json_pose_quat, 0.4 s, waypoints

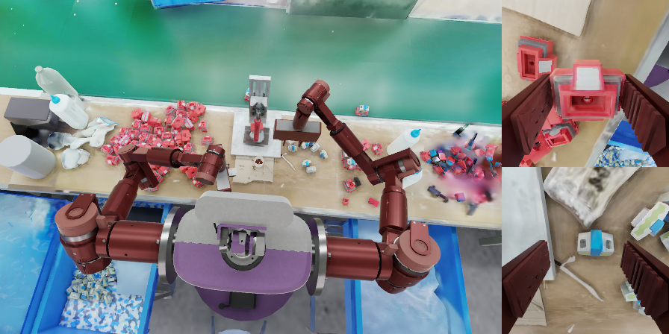R 444 -150 59, 3 0 -100, 0 -100 0, 54. L 263 104 72, 0 1 -100, -96 -30 0, 47. Camera -41 -13 1148, 32 1 -95, 8 -100 1
{"right": {"position": [0.444, -0.150, 0.059], "rotation": [0.000, 1.000, 0.001, 0.017], "gripper": 0.054}, "left": {"position": [0.263, 0.104, 0.072], "rotation": [0.004, -0.805, 0.593, 0.003], "gripper": 0.047}}

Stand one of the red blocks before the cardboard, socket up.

{"right": {"gripper": 0.053}, "left": {"position": [0.256, 0.100, 0.070], "rotation": [0.003, -0.797, 0.605, 0.003], "gripper": 0.034}}
